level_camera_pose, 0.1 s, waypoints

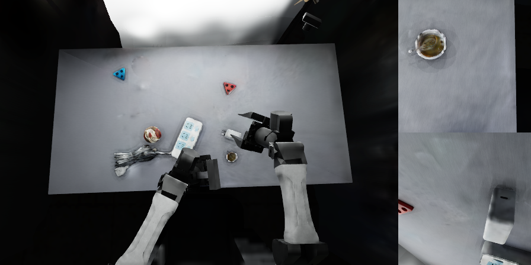R 132 788 144, -36 84 40, -33 29 -90, 74. L 1 866 -23, 58 81 9, 12 3 -99, 73. Camera 910, 0 99 15, 100 0 0
R533697286464584540467529410074 L500717244558581509512503401073

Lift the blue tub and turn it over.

R530690286466580549473541413074 L500722244557582506512499401074
